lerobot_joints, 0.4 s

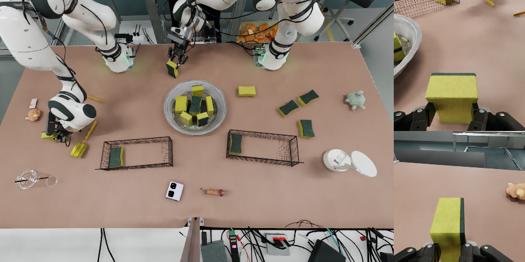R joints -1 29 -9 -126 -93 130 151, 539 -785 57, 18 -85 -50, -98 -22 2, 28. L joints -62 40 -39 -115 103 117 -134, 68 -138 71, 64 -44 -63, -57 -82 -1, 51. Camera 829 25 931, -34 -1 -94, 0 100 -1
{"right_j1.pos": -1.2, "right_j2.pos": 29.0, "right_j3.pos": -8.7, "right_j4.pos": -125.7, "right_j5.pos": -92.8, "right_j6.pos": 130.4, "right_j7.pos": 150.7, "right_grip.pos": 31, "left_j1.pos": -61.8, "left_j2.pos": 40.2, "left_j3.pos": -38.5, "left_j4.pos": -114.5, "left_j5.pos": 103.4, "left_j6.pos": 117.2, "left_j7.pos": -133.8, "left_grip.pos": 57}

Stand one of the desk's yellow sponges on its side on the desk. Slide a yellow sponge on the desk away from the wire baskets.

{"right_j1.pos": -1.1, "right_j2.pos": 28.6, "right_j3.pos": -8.8, "right_j4.pos": -126.3, "right_j5.pos": -94.7, "right_j6.pos": 130.9, "right_j7.pos": 151.9, "right_grip.pos": 56, "left_j1.pos": -62.2, "left_j2.pos": 40.7, "left_j3.pos": -38.3, "left_j4.pos": -114.0, "left_j5.pos": 103.6, "left_j6.pos": 116.7, "left_j7.pos": -134.5, "left_grip.pos": 86}
